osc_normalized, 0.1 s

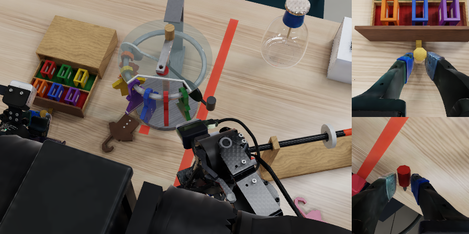R 180 -50 66, 3 9 -100, 64 -77 -5, 16. L 245 296 24, 74 2 -67, 3 -100 0, 15. Camera -49 -77 800, 43 14 -89, 31 -95 0

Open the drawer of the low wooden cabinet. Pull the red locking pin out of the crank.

[-0.025, -0.012, -0.040, -0.037, 0.025, 0.008, 1.00, 0.000, 0.000, 0.000, 0.000, 0.000, 0.000, 1.00]
